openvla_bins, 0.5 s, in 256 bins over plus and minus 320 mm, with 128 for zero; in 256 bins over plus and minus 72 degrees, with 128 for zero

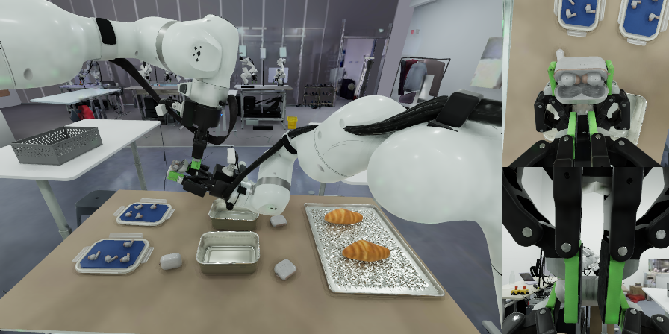R -213 8 609, -89 -34 -30, -13 -44 89, 60. L -151 -11 609, -27 88 39, -13 -43 89, 11. Camera 575, 1 -90 -44

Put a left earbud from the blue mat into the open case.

128 128 128 128 128 128 59 123 127 127 128 128 128 36
